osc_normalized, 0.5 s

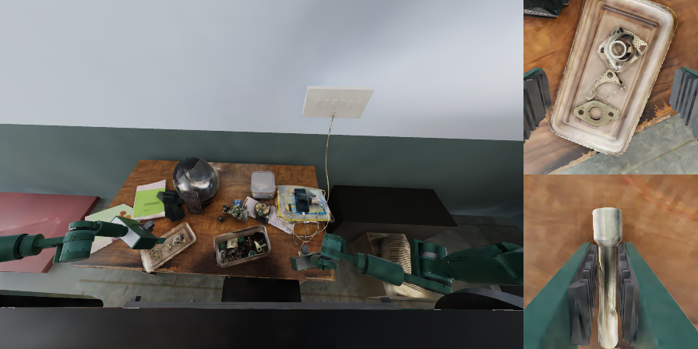R 242 -192 35, 26 5 -97, 20 -98 0, 13. L 303 461 154, 23 -13 -97, -52 -86 -1, 75. Base. Camera 61 -1 904, 61 0 -79, 0 -100 0

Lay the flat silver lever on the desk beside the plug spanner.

[0.002, 0.008, -0.075, 0.004, -0.002, -0.001, 0.22, 0.000, 0.000, 0.000, 0.000, 0.000, 0.000, -0.90, 0.000, 0.000, 0.000]
